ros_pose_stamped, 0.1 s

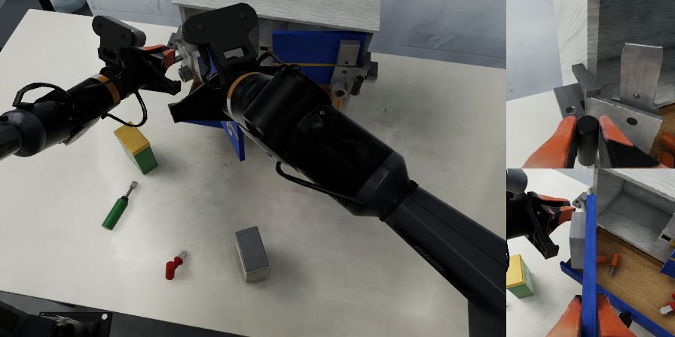R 340 83 305, 65 40 -65, 52 -86 -1, 8. L 490 227 194, 88 -36 -32, -38 -92 -1, 15. Camera 6 -3 704, 47 6 -88, 14 -99 1
right_pose: {position: {x: 0.3399, y: 0.0833, z: 0.3053}, orientation: {x: -0.875, y: -0.242, z: -0.402, w: 0.116}}
right_gripper: {position: 0.0080}
left_pose: {position: {x: 0.4896, y: 0.2269, z: 0.1937}, orientation: {x: 0.796, y: -0.159, z: 0.573, w: 0.111}}
left_gripper: {position: 0.0150}

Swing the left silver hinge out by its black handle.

right_pose: {position: {x: 0.3324, y: 0.0777, z: 0.3066}, orientation: {x: -0.879, y: -0.227, z: -0.404, w: 0.108}}
right_gripper: {position: 0.0000}
left_gripper: {position: 0.0000}
